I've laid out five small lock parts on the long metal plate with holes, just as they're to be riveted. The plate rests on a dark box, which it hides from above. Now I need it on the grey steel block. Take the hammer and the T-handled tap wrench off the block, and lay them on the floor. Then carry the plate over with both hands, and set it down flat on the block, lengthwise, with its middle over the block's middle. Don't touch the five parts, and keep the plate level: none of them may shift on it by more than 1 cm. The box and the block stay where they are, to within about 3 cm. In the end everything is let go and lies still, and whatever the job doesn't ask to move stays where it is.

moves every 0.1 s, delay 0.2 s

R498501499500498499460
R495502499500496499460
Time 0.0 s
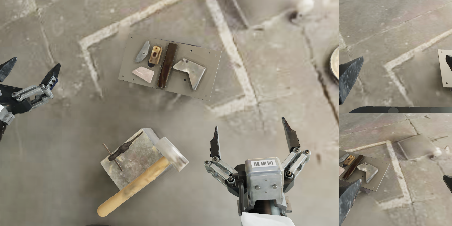C575 R498630252486557581599505514102e525555108 L397631283515560579598498482102e363575135

R489504497499491498460
R486505497499487497463e526499512
R482506496499484496475e532499517
R480508495499482495486
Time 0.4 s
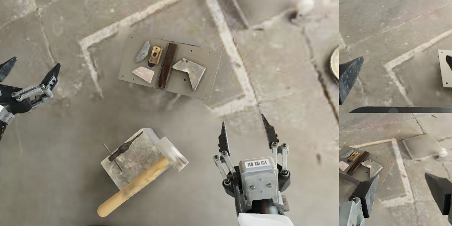C575 R495631251480558579597504522056e529555110 L397631283515560579598498482102e363575135

R478509495499481495500
R479509495499480495500
R479508495498480495500
R480508495498481495500
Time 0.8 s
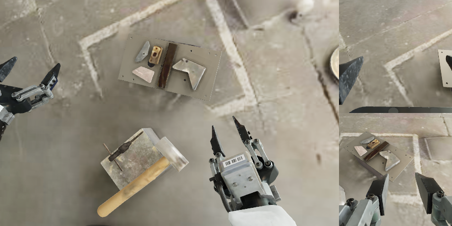C575 R486634249464561571589498546037e541554117 L397631283515560579598498482102e363575135

R479507496499481495500
R479508496499481495500
R479508496499481495500
R479508496499481495500
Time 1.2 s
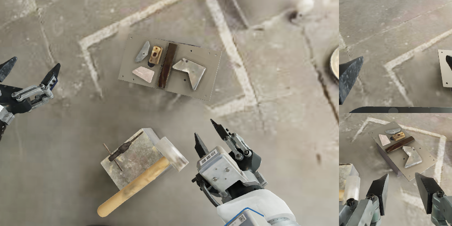C575 R478637247451566557572494569037e552556128 L397631283515560579598498482102e363575135

R479508496499481495500
R480507496500481495500
R480507496500481495500
R480508496499481495500
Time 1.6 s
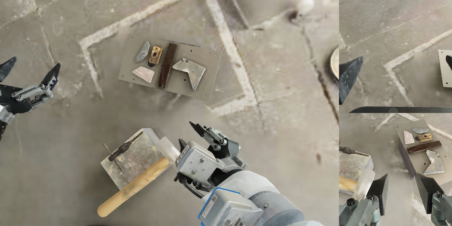C575 R469640245442570541550492586037e558559141 L397631283515560579598498482102e363575135

R480508497499481495500
R480508498499481495500
R480508497499481495500
R479507498499481495500
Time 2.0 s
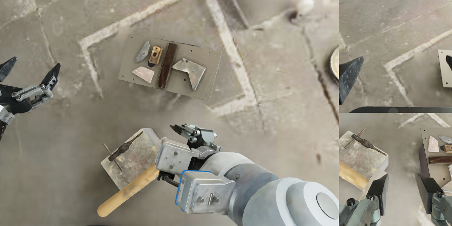C575 R460643243438575523524491597037e560564156 L397631283515560579598498482102e363575135

R479507497499481495500
R479507498499481495500
R479508497499481495500
R479507498500481496500
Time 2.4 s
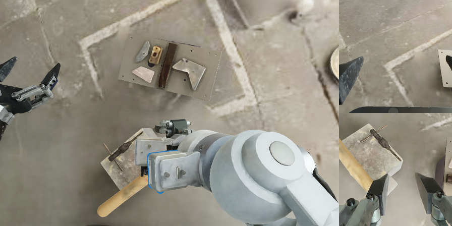C575 R453646241439579506500492600037e558569170 L397631283515560579598498482102e363575135

R479507497499481496500
R480508497499481495500
R488505500500489497500
R490505500500491497500
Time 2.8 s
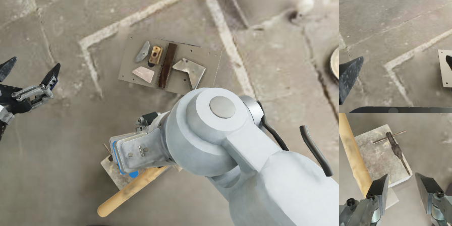C575 R445649239445583488473495596037e551574186 L397631283515560579598498482102e363575135

R490507497499489496500
R486504498499488497500
R494503500500493498500
R496503501500495498500e497494520
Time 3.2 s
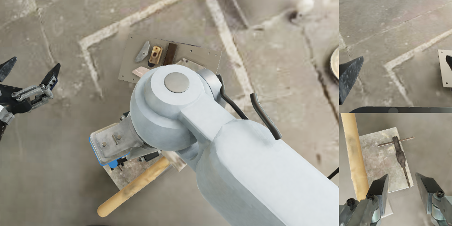C575 R438651238452585477454498589037e544576197 L397631283515560579598498482102e363575135

R495504499500494498500e497493522
R495504500500493498500
R494503499500494499500
R496502499500496499500
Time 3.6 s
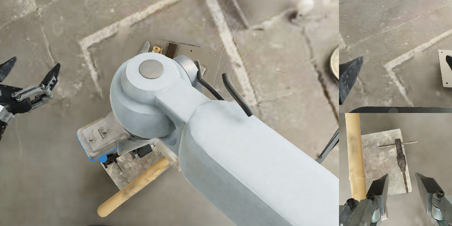C575 R436652238457586473447500585037e541575205 L397631283515560579598498482102e363575135

R496502500500496499500e496493517
R496502499499495498500e495492521
R498502501500496498500
hold
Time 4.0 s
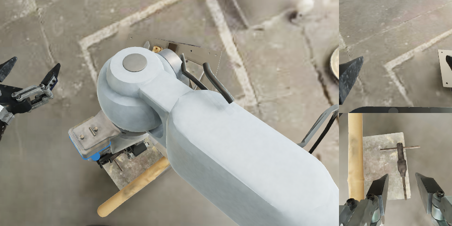C575 R434653237459586470441501581037e539574209 L397631283515560579598498482102e363575135

hold
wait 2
R498505499
R495510497
R490521493500499500500
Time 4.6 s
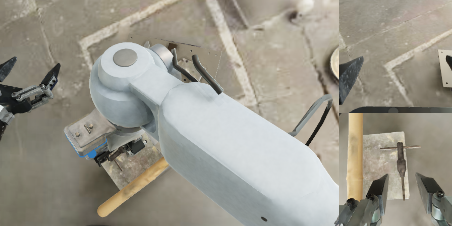C575 R433653237461587469439502579037e537573212 L397631283515560579598498482102e363575135

R486529488500498500500e486505503
R488529487e487505502
R492524490
R495516495
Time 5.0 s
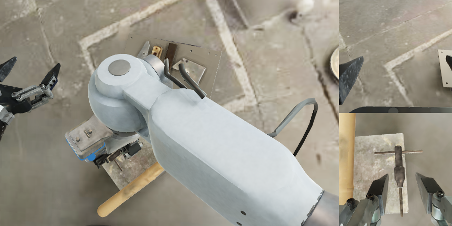C575 R428661235461587468438501578037e533575213 L397631283515560579598498482102e363575135

R497511494
R499505498500500500463
R500502498500500500463
R500501499500500500475
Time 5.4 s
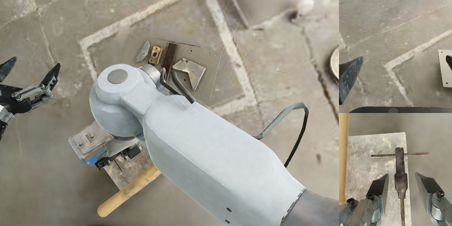C575 R426667233462587468438501578031e530576213 L397631283515560579598498482102e363575135

R500501499500500500484
R500501499500500500484
R500501499500500500484
R500497499
R500493499
R500484499
R500478500
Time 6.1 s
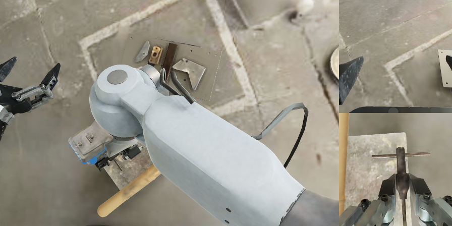C575 R426666233462587468438501578017e530576213 L397631283515560579598498482102e363575135

R498479503
R498484503
R500491502e504494507
R500496501e504495506
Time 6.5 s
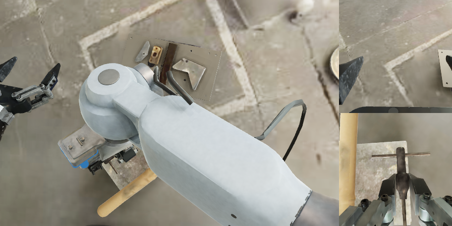C575 R426660232462587468437502578017e532575213 L397631283515560579598498482102e363575135

R501499502
hold
R500498502
R500498501
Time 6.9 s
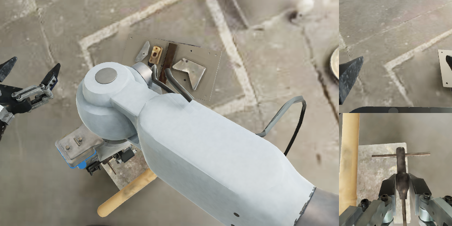C575 R426659233462587468437502578017e533574215 L397631283515560579598498482102e363575135

hold
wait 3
R506497498
R512493496
R523491493
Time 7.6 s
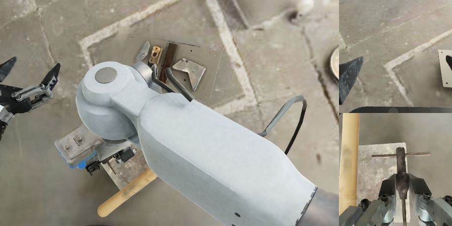C575 R427658233462587468438501578017e534573215 L397631283515560579598498482102e363575135

R530490488
R527492489
R526494488
R529496487
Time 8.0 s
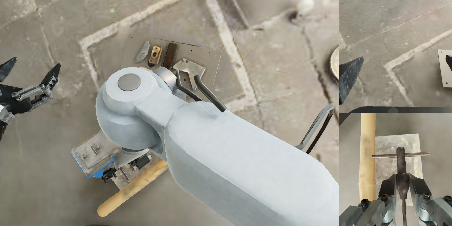C575 R436655230462587469438501578017e543570211 L397631283515560579598498482102e363575135

R535499486e530483488
R533499486e529483487
R534500486
R534500486
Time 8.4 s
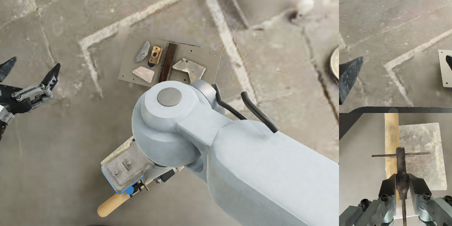C575 R447654226462587468438501579017e552566207 L397631283515560579598498482102e363575135

R534502486
R534503487
R532504487
R530511488
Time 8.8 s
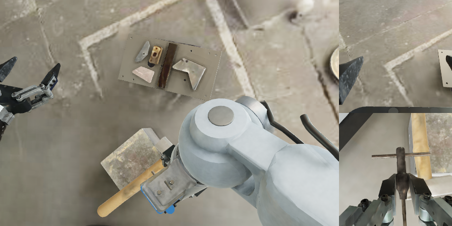C575 R462654220462587468438501578017e563558199 L397631283515560579598498482102e363575135

R529517488
R528520489
R526524489
R524528490
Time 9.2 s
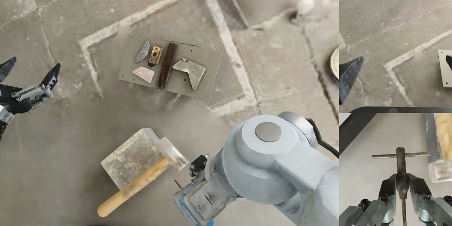C575 R474658216461587469438500578017e569553194 L397631283515560579598498482102e363575135

R526530489
R525529490
R521525491
R516520492
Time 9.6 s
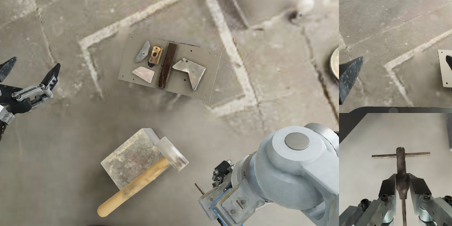C575 R482668213461587469438500578017e571552191 L397631283515560579598498482102e363575135

R512516493e498506493
R507511495e498505494
R505510497
R504510498
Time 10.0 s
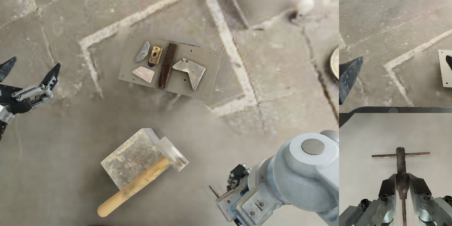C575 R488676210462587468438501578017e571553189 L397631283515560579598498482102e363575135

R504510497
R503508496
R503508496
R502507497
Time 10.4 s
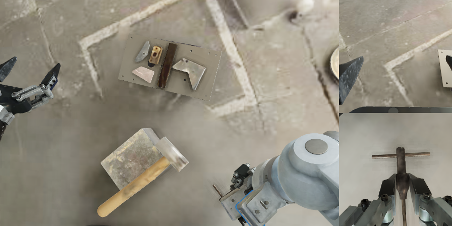C575 R490679210462587469438501578017e570554188 L397631283515560579598498482102e363575135

R501506497
R500506497
R500505497499499500520
R500503497499499500520
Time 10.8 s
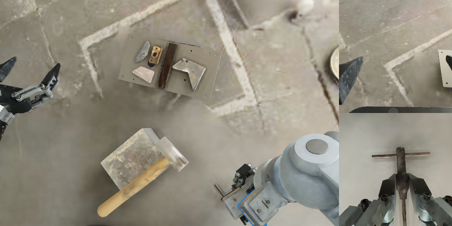C575 R490681210462587469438501578017e569555188 L397631283515560579598498482102e363575135

R500501498500500500517
R501501499500500500505
R501501498
R502501498
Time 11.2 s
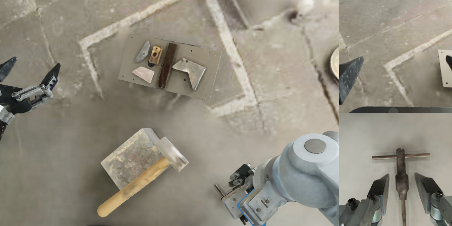C575 R490682210462587468438501578035e569556188 L397631283515560579598498482102e363575135

R501501498
R501501498
R501501498
R501501498
R501501498
R501501498
R501501498
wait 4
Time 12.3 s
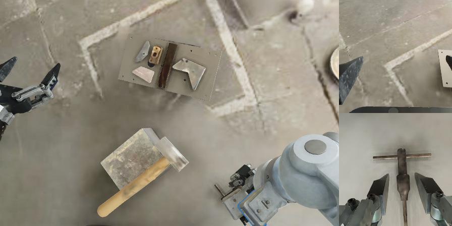C575 R490682209462587468438501578035e569555188 L397631283515560579598498482102e363575135

R500494500
R499489500
R497478503
R494470505
R486462511501501501515
R479459513501501501515
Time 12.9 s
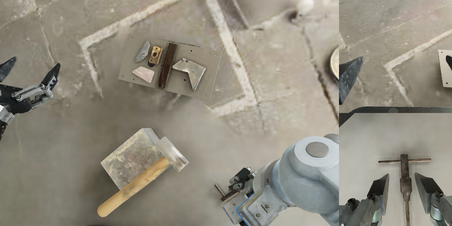C575 R490677208462587467437502578035e570553188 L397631283515560579598498482102e363575135

R470461518501501501510
R465464521
R459466524
R457468525
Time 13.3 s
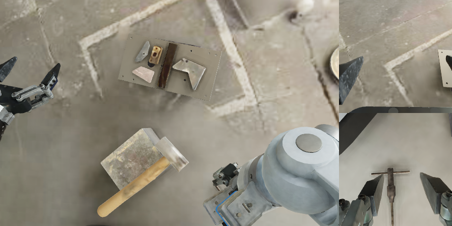C575 R483662213462587467439503579049e572551190 L397631283515560579598498482102e363575135

R460476523e482518514
R468485519e484516511
R476491515501501501500
R487495510
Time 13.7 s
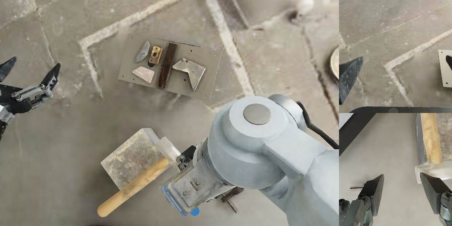C575 R468652221462586468438502579049e566556196 L397631283515560579598498482102e363575135

R489497509
R489499509
R488499509
R491500507
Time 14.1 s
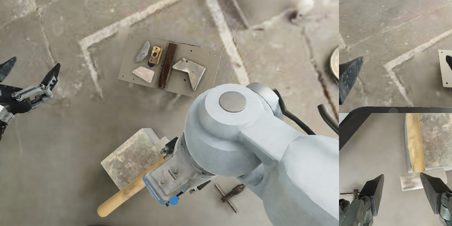C575 R462651225461586468439502579049e563559199 L397631283515560579598498482102e363575135

R493500506
R494502505
R495503506
R495504505e497499508
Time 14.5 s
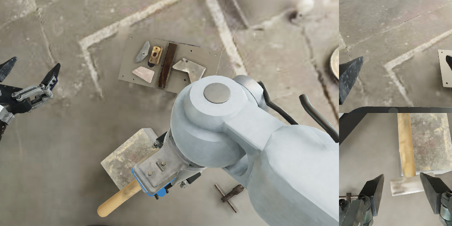C575 R458651226461586468439501579049e560561201 L397631283515560579598498482102e363575135

R496503505e498498508
R498501503
R498499502
R498499502
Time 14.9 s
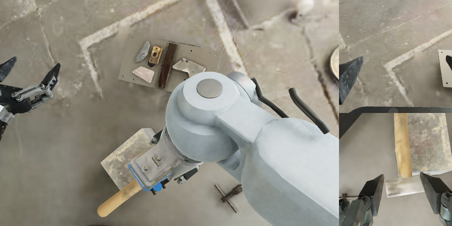C575 R457652228461586468439502579049e558562203 L397631283515560579598498482102e363575135

R498499502
R499499502
R499499503
R499499502
R499499502
R499498502
R499498502
R499499502
R499499502
R499499502
R495501500
R491504497
R485510492500498500500
R481516487500497500500
R481521486
